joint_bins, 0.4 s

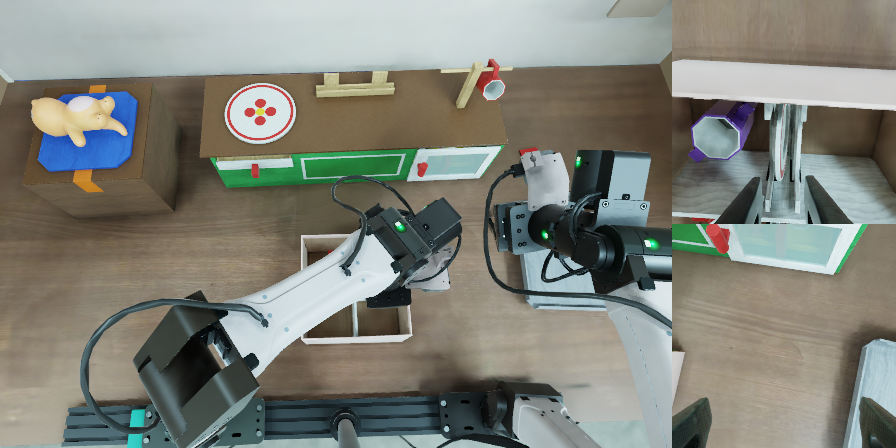R joints -5 66 61 -53 -7 -12, 290 -253 216, 51 8 -85, 15 -99 0, 67. L joints -56 109 87 -64 0 32, 214 -57 115, 4 -5 -100, -100 -5 -4, 19. Camera 68 28 791, 35 -1 -94, -3 -100 0

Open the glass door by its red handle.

162 163 137 152 146 160 134 137 94 100 135 126 103 55
